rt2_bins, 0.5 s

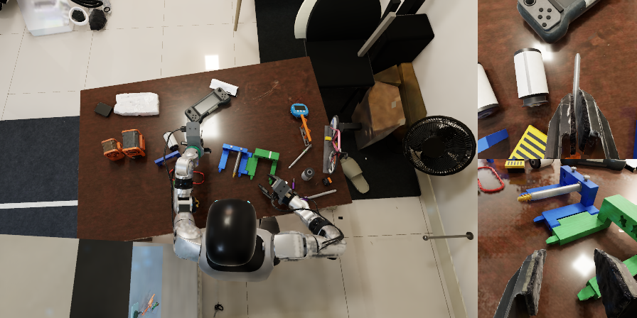R 244 -103 47, 64 73 -25, 75 -66 0, 45. L 407 165 70, 71 -6 -70, -9 -100 -1, 5. Camera 1 -12 1078, 31 2 -95, 1 -100 -1

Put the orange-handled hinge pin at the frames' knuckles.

0 128 128 128 128 128 128 105 128 129 130 128 128 129 255
